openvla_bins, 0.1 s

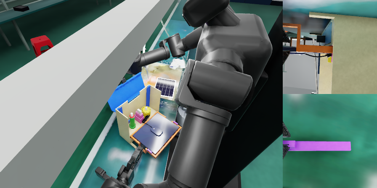R -179 -75 1145, -25 47 84, 97 17 20, 12. L -7 275 773, 45 -59 67, -2 -76 -65, 13. Camera 788, 0 -73 -69

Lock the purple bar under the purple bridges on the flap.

133 121 118 137 118 122 0 128 128 128 128 128 128 33
